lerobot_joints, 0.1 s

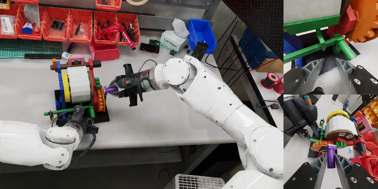R joints 27 -45 -29 -87 48 -4 49, 525 -33 151, 21 68 -71, 83 25 49, 19. L joints -9 -46 28 -130 -122 -7 65, 462 64 22, 72 -13 -68, -16 -99 2, 30. Camera -15 -8 858, 60 -15 -79, 0 -98 18
{"right_j1.pos": 27.0, "right_j2.pos": -44.7, "right_j3.pos": -28.6, "right_j4.pos": -86.9, "right_j5.pos": 47.7, "right_j6.pos": -4.4, "right_j7.pos": 48.7, "right_grip.pos": 23, "left_j1.pos": -9.1, "left_j2.pos": -45.7, "left_j3.pos": 28.0, "left_j4.pos": -129.7, "left_j5.pos": -121.8, "left_j6.pos": -7.5, "left_j7.pos": 65.5, "left_grip.pos": 37}

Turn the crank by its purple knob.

{"right_j1.pos": 26.1, "right_j2.pos": -46.3, "right_j3.pos": -28.4, "right_j4.pos": -84.5, "right_j5.pos": 48.1, "right_j6.pos": -4.8, "right_j7.pos": 48.6, "right_grip.pos": 16, "left_j1.pos": -8.7, "left_j2.pos": -45.8, "left_j3.pos": 28.3, "left_j4.pos": -129.5, "left_j5.pos": -122.4, "left_j6.pos": -7.1, "left_j7.pos": 65.5, "left_grip.pos": 36}
